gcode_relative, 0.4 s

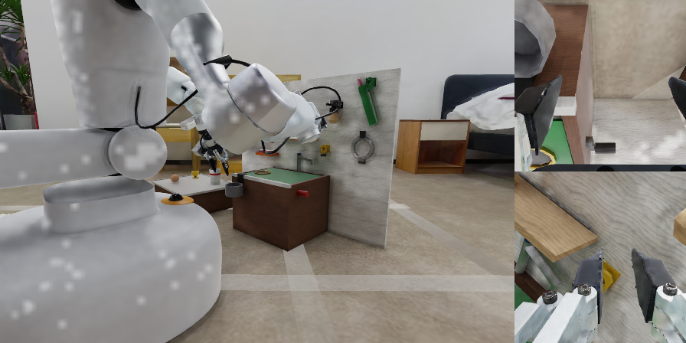R 598 -119 407, 86 49 -13, 49 -73 48, 19. L 372 175 237, 33 3 -94, -8 100 0, 79. Camera -212 -768 448, 62 76 -18, 77 -63 0

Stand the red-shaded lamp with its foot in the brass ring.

T1 G91 G1 X-8.8 Y56.4 Z4.8 A8.4 B7.0 C1.5 S28.0
T2 G91 G1 X8.0 Y55.1 Z-5.3 A0.1 B-2.6 C0.2 S78.7
